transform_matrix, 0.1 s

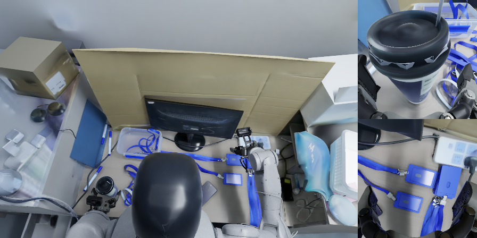R 464 -350 212, 57 15 -81, 26 -96 1, 121. L 213 337 126, 99 -2 -13, -2 -100 -1, 120. Camera 2 -38 1338, 47 3 -88, 7 -100 1
right matrix: 0.782 0.262 0.566 0.464 0.218 -0.965 0.147 -0.350 0.585 0.008 -0.811 0.212; gripper: 0.121
left matrix: 0.132 -0.021 0.991 0.213 -0.010 -1.000 -0.020 0.337 0.991 -0.008 -0.132 0.126; gripper: 0.120

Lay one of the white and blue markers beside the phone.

left matrix: 0.203 -0.013 0.979 0.171 -0.027 -1.000 -0.008 0.347 0.979 -0.025 -0.204 0.128
